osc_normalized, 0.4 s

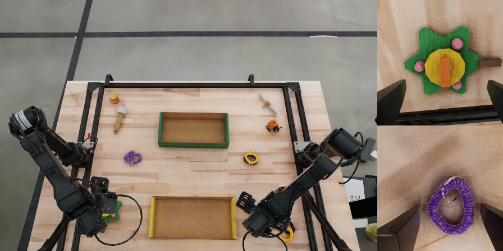R -209 -245 13, -4 2 -100, 51 86 -1, 57. L -195 339 80, 0 0 -100, -100 10 0, 79. Camera -301 6 1047, 41 1 -91, 0 -100 -1

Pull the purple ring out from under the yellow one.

[0.002, -0.009, 0.146, 0.004, 0.002, 0.000, -0.48, 0.000, 0.000, 0.000, 0.000, 0.000, 0.000, -0.99]
